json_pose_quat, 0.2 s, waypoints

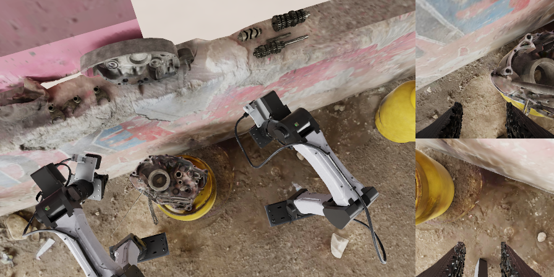R 260 -193 256, 31 13 -94, 40 -91 0, 30. L 241 329 243, 46 -27 -85, -40 -91 7, 37. Camera -10 44 1120, 32 -8 -95, -25 -97 0
{"right": {"position": [0.260, -0.193, 0.256], "rotation": [0.033, -0.964, -0.204, -0.167], "gripper": 0.030}, "left": {"position": [0.241, 0.329, 0.243], "rotation": [0.090, 0.942, -0.189, 0.263], "gripper": 0.037}}

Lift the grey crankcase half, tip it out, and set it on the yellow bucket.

{"right": {"position": [0.259, -0.130, 0.223], "rotation": [0.031, -0.956, -0.251, -0.150]}, "left": {"position": [0.234, 0.307, 0.223], "rotation": [0.126, 0.872, -0.336, 0.333], "gripper": 0.036}}
